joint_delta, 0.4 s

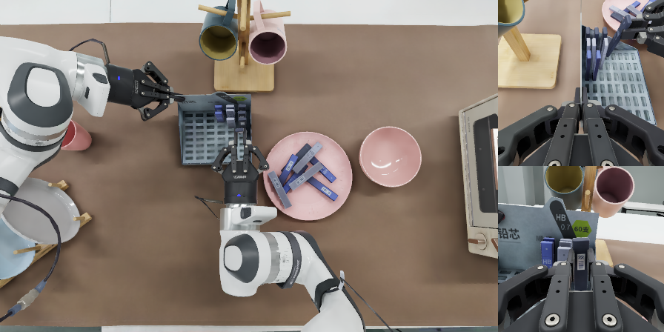R joints 64 28 -18 -116 -118 123 148, 601 17 108, 100 0 -7, 1 -100 8, 18. L joints -1 29 -12 -91 -52 117 108, 683 157 131, 1 -77 -63, -100 -1 0, 3. Camera 439 -1 854, 12 0 -99, -1 -100 0

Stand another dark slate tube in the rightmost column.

R490503509506505496479482 L500504503505508494496497
